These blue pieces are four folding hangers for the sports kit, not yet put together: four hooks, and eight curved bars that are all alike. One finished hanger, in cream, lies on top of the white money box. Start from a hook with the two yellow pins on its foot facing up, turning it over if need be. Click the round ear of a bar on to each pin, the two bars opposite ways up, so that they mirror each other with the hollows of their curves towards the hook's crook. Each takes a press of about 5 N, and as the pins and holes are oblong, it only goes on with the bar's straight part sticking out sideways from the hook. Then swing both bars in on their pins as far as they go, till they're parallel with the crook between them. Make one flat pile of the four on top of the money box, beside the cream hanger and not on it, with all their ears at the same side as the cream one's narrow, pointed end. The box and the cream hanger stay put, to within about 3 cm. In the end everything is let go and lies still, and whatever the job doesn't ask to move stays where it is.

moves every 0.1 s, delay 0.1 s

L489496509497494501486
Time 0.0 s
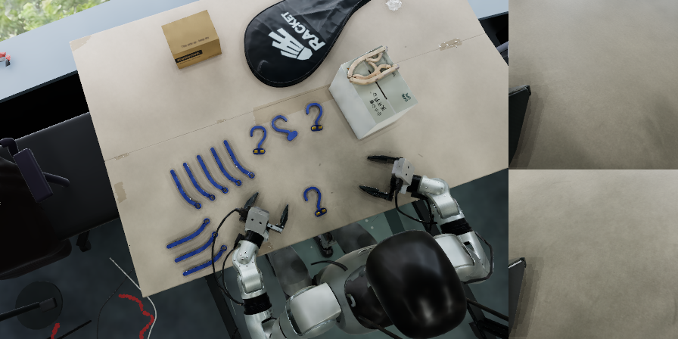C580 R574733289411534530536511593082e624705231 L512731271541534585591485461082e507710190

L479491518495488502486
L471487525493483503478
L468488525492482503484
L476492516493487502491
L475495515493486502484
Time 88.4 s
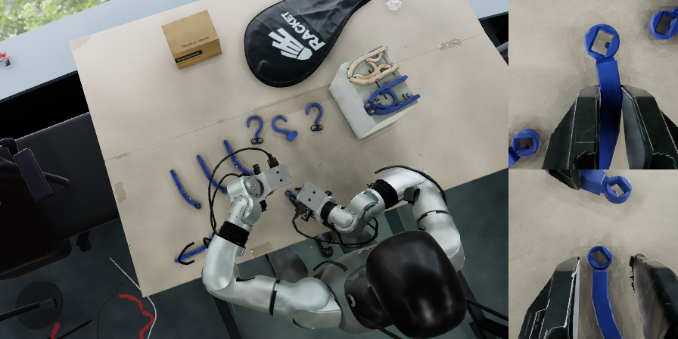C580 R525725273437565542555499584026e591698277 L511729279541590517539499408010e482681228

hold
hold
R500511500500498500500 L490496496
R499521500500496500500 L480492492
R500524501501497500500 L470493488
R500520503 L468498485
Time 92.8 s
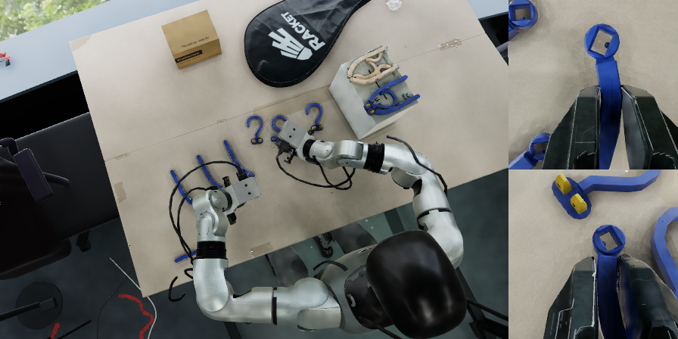C580 R515729310434566535547501588011e585687283 L493729271541590517538500408010e480678219

R495495508
R497494506
R497493504
R496493503
R496493503
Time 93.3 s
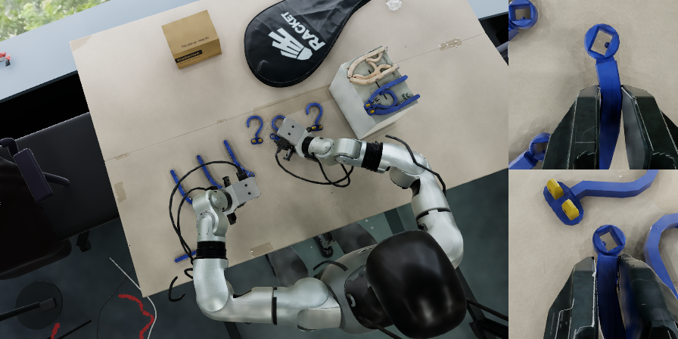C580 R514730312433566534546501589011e584686283 L493729271541590517538500408010e480678219

R497493504
R497494502
R498496501
R499498501
hold
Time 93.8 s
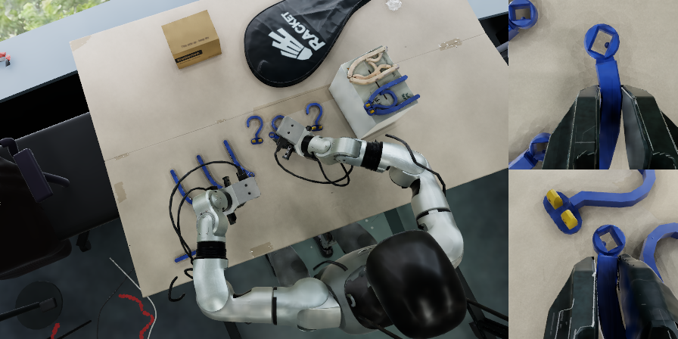C580 R514728313433565535546500589011e584686283 L493729271541590517538500408010e480678219

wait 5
R494501498500499500490
R489503496500497500490
R485505496500496500490
R486507497501495499490
R488507497500496499490
R492506499501497499490
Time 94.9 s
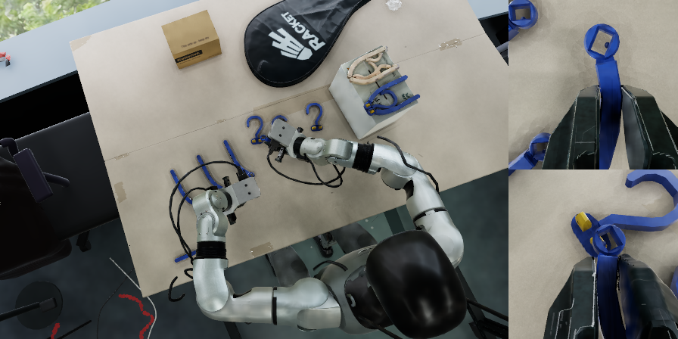C580 R507729310430564531541501591011e579686282 L493729271541590517538500408010e480678219

R496505500
R499504500
R501504500
R501505500
R501506500
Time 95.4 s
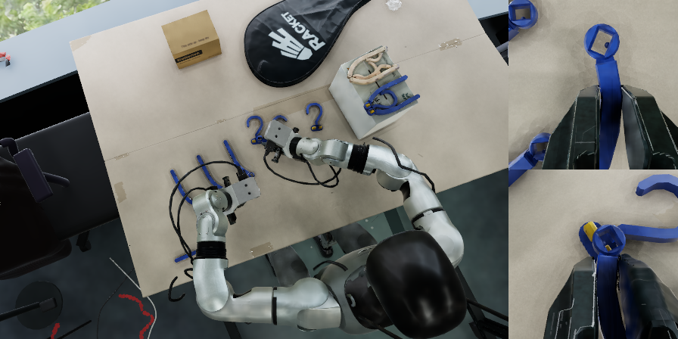C580 R505730310429564530540501592011e577686281 L493729271541590517538500408010e480678219

R501507499
R502509499
R502511499
R503513499
R503513499
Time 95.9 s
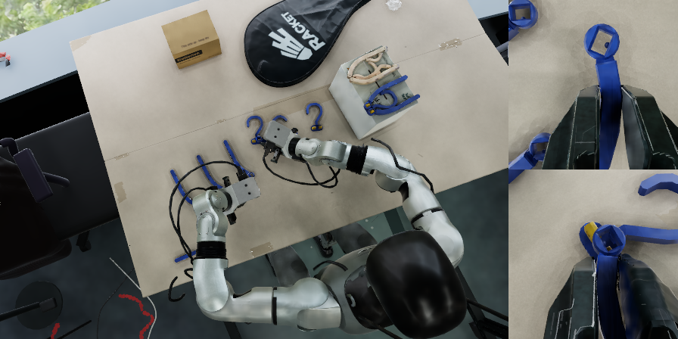C580 R505731310429564530539500592011e576687281 L493729271541590517538500408010e480678219

R503513499
R504515499
R505516498499499497490
R506518497498500496490
R508521497498500495490
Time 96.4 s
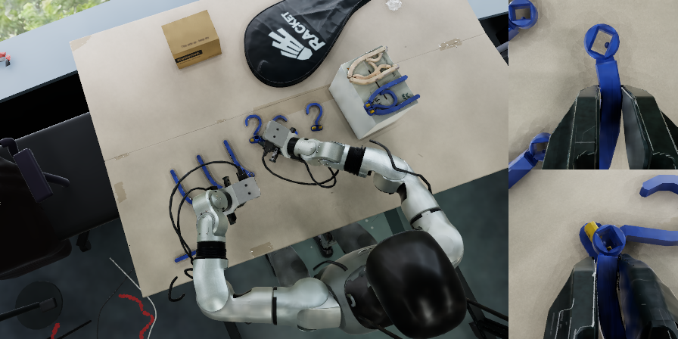C580 R503731311427561531539500592011e575688280 L493729271541590517538500408010e480678219

R509523496498500495490
R510523495498500494490
R510522494497500494490
R511522494497500493490
R512522494497500493490
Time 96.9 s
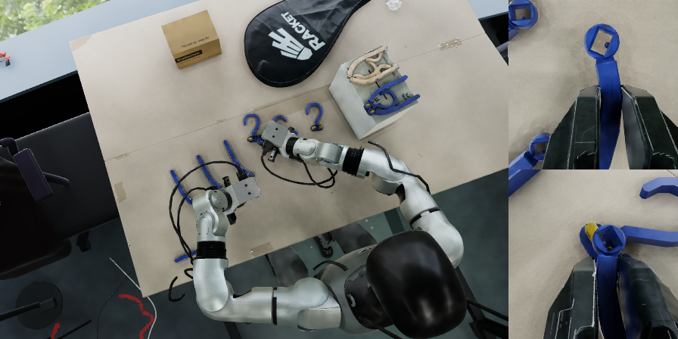C580 R502731312426559532539500592011e574688279 L493729271541590517538500408010e480678219

R512522494497500493490
R512522494496500493490
R512522494496500493490
R512522494496500493490
R512522493497500493490
R512522493497500493490
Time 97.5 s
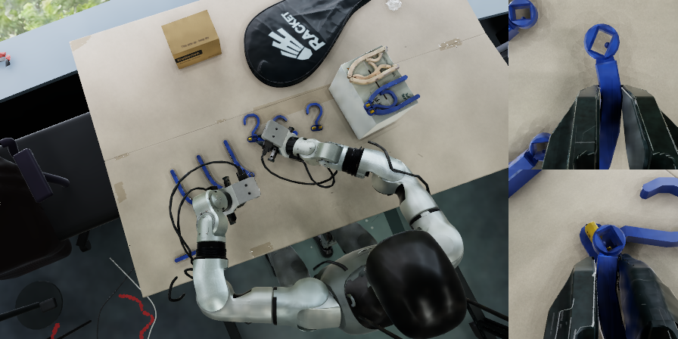C580 R502731312425559532539500592011e574688279 L493729271541590517538500408010e480678219

R512522494497500493490
R512522494496500493490
R512522494496500493490
R500500500500500500490
hold
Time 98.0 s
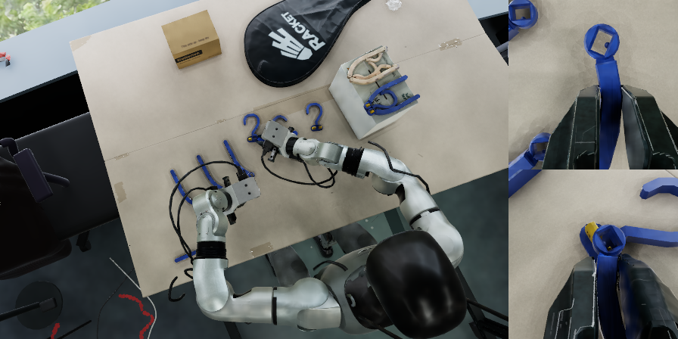C580 R502731312425558532539500592011e574688279 L493729271541590517538500408010e480678219

R501502500
R501503499
R502504499
R502504499
R503501499499500497490
R504498499498501495490
R504499498496501493490
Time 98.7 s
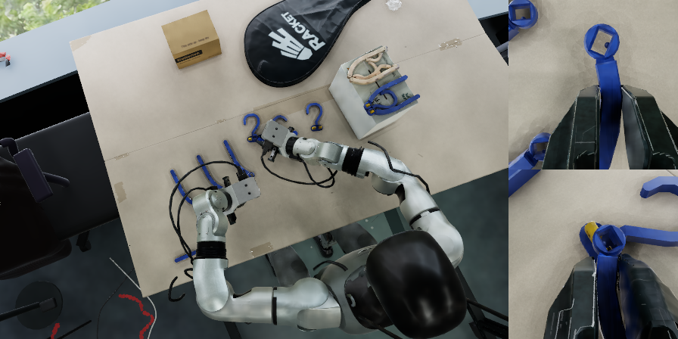C580 R502731312426560531539500592011e574688279 L493729271541590517538500408010e480678219

R505499500496502493490
R504502500497502495490
R502505499498501498490
R501503500
hold
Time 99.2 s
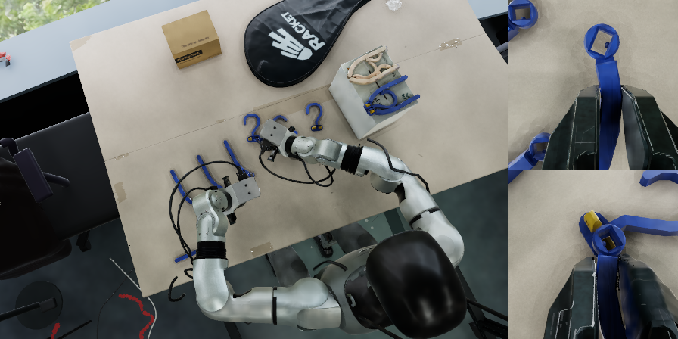C580 R503731312431566530540500592011e572686280 L493729271541590517538500408010e480678219

R501502500
R501502500
R501502500
R501502499
R501502500
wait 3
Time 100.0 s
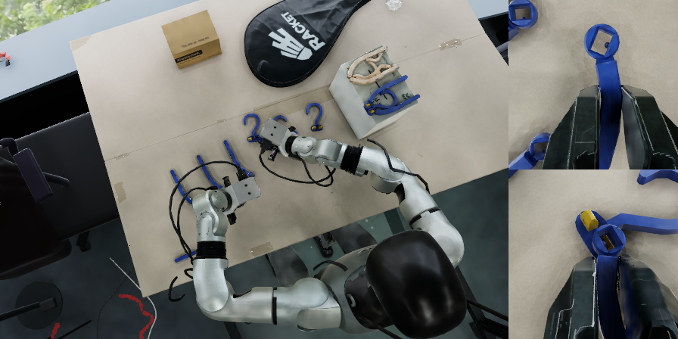C580 R504732312431566531541500591011e572686280 L493729271541590517538500408010e480678219

hold
R500502500
R499504500
R499506499
R499507499
R501508500
R503510500
R504510499
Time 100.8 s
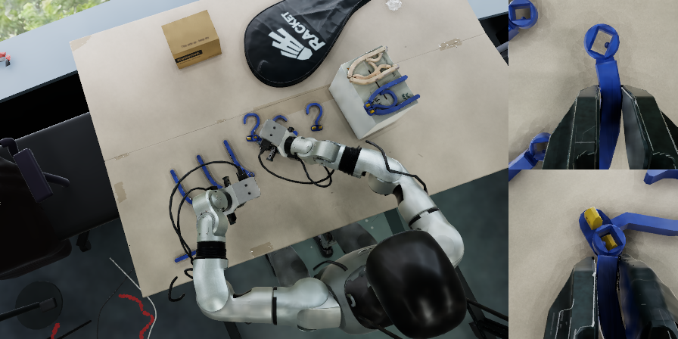C580 R502733312430564531541501591011e572687279 L493729271541590517538500408010e480678219

R505512498
R505512497
R505512497
R505512497
R506512496498500497490
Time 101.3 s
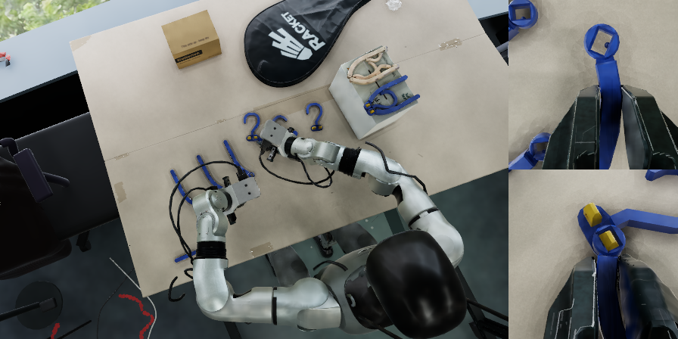C580 R503734312429563532541500591011e572688279 L493729271541590517538500408010e480678219

R506512496498500497490
R506512496498500497490
R506512496498500497490
R506512496498500497490
R506512496498500497490
R506512496498500496490
R506512496498500496490
R506512496498500496490
R506512495498500497490
R506512495498500497490
R506512496498500496490
R506512495498499496490
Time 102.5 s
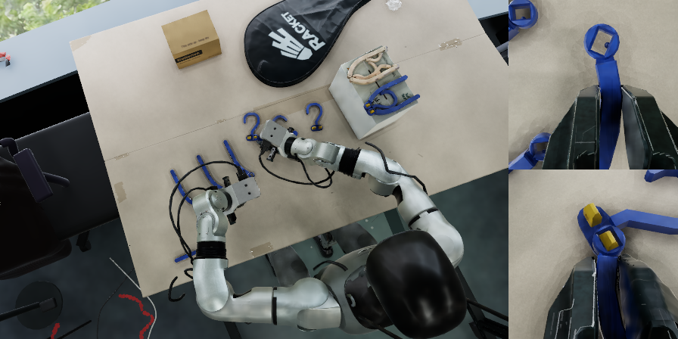C580 R502734313429562532541500591011e572688279 L493729271541590517538500408010e480678219

R506512495497499496490
R504506496498499496490
R503500497498500496490
R503489498498500496490
R502477498498500498490
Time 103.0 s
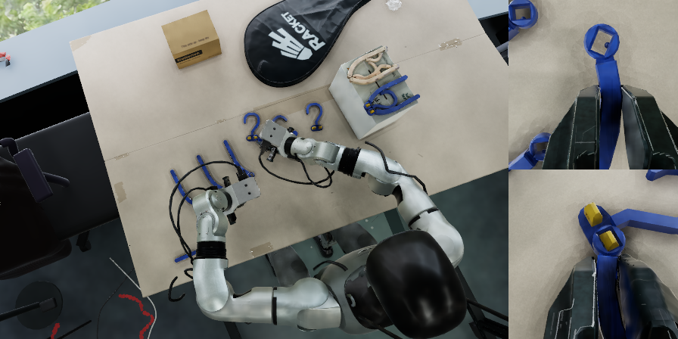C580 R503734312430564531540499592011e572687279 L493729271541590517538500408010e480678219

R507476488499501500490
R510481475499502501490
R515488464499502501490
R516491460500502501490
R514490465
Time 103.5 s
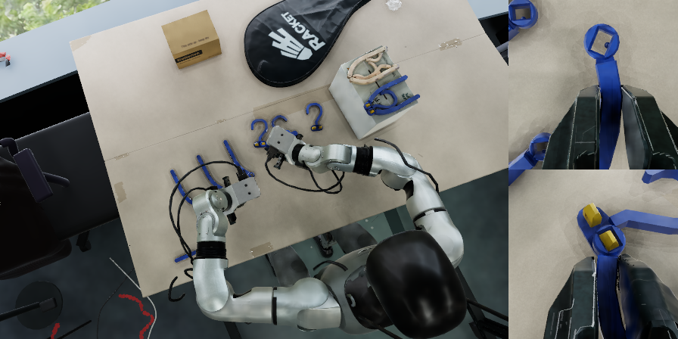C580 R509728305433567533544500590011e580687282 L493729271541590517538500408010e480678219

R513490465500502502490
R516492465500503501490
R516494466500503501490
R516496466501502502490e512521489
R517498466501503502490e512524486
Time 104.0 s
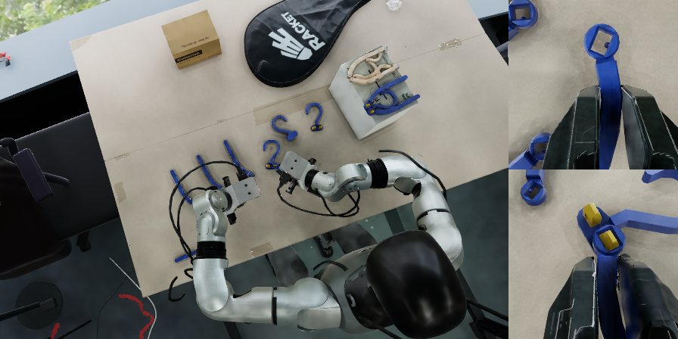C580 R516727289434567535547500588011e588693280 L493729271541590517538500408010e480678219

R516498468501503502490
R515498469502503502490
R517502466501503502490
R512502475
R505506487
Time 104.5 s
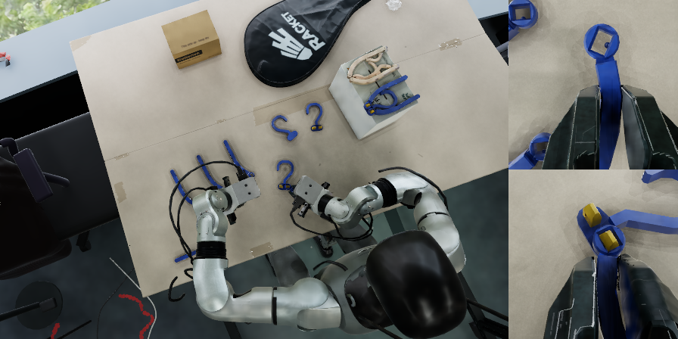C580 R524729276436566539552500585011e593702274 L493729271541590517538500408010e480678219

R500511496
R499514497
R499512498
R499508498
R499506497
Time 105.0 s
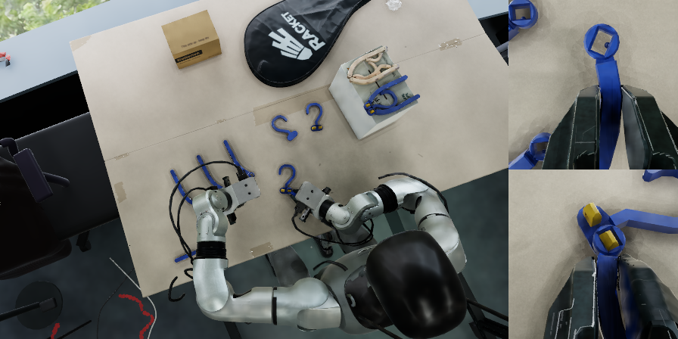C580 R525733275436565540553499585011e594704272 L493729271541590517538500408010e480678219

R500503497500499500514 L510496504
R500503496500499500509 L520492508
R501502496500499500506 L532493513
R501501497 L538496515
R500501497 L528500510
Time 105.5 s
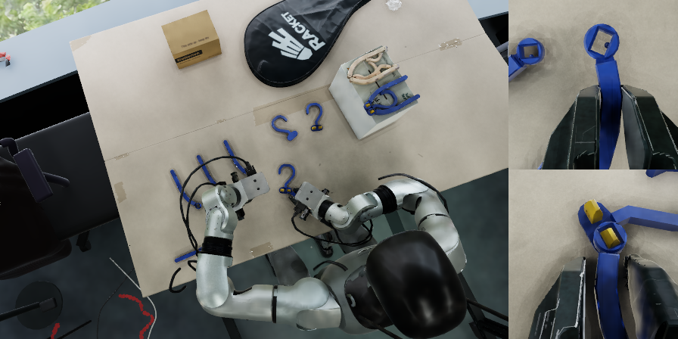C580 R525734275436565541553499585020e594705271 L500727274541590517538500408010e480678221

R500496496 L527505508
R500492497 L528510509
R500484497 L523508508
R499477499 L509504503
R508478497498494498519
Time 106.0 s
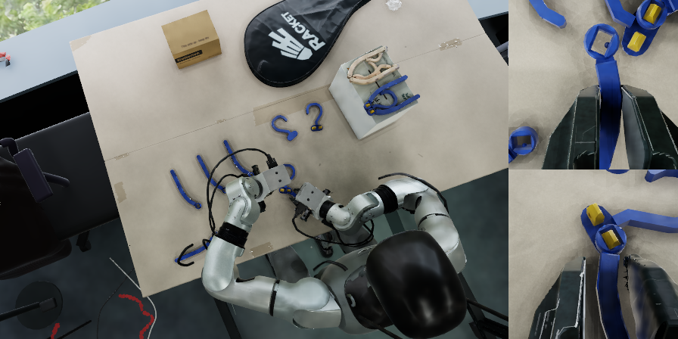C580 R525731274436565541552499585020e595703272 L511729278542589516539499408010e482681228

R518481496497488496519 L502499501
R525486495497484494529 L502499501
R524488492497482494520 L502499501
R514492492497488497511
R514496495498489497521
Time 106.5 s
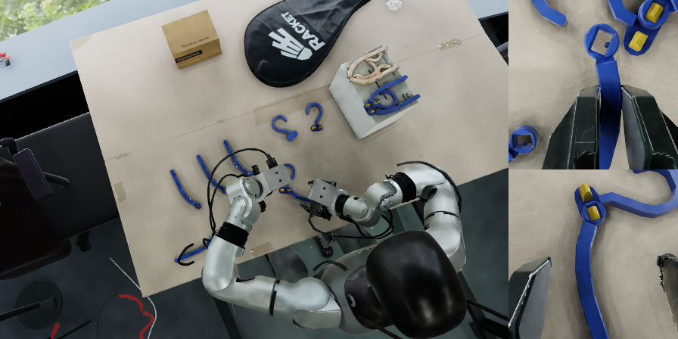C580 R533725273435571528537497593056e601695277 L511729278541590517539499408010e482681228

R513498495498489497520
R517498499499489496511
R509497497499493498500
R508499499499495498500
R507500499499495498500
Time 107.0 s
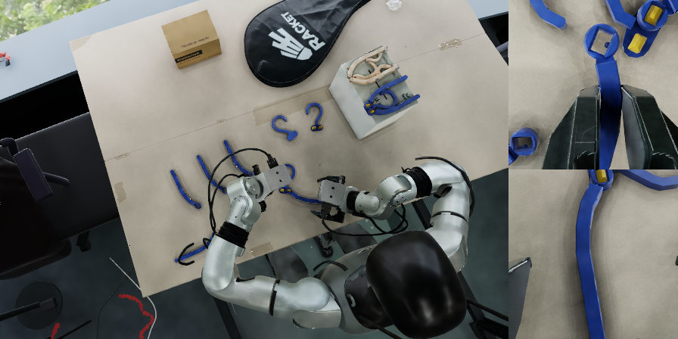C580 R539725271435574517524499597076e607690278 L511729278541590517539499408010e482681228

R509500501500495498500
R508500501500494498500
R507500501501495499500
R508501502500495498500
R506500502500497499500
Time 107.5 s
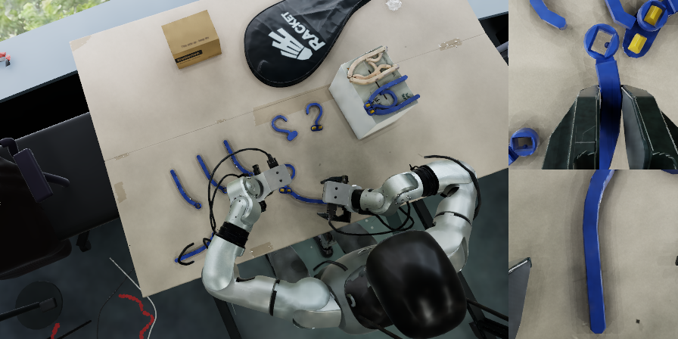C580 R542725270437577509515500599076e610687278 L511729278541590517539499408010e482681228

R504500502
R501499502
R501500502
R501500503
R501500503
R501500502
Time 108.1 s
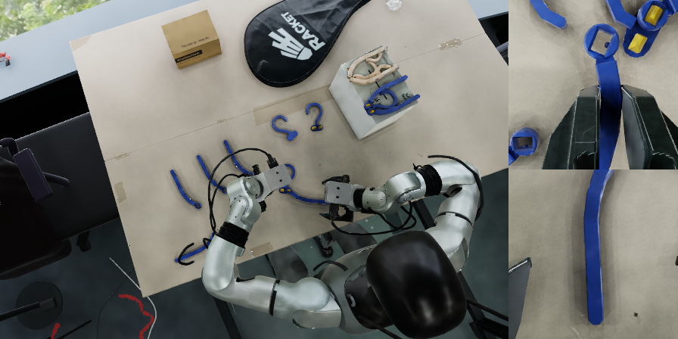C580 R543725270437577508513501599076e612686277 L511729278541590517539499408010e482681228

R501500502
hold
L502502496500502501490
L504503492500504501490
L505503490500504501490
L503503490499503500490
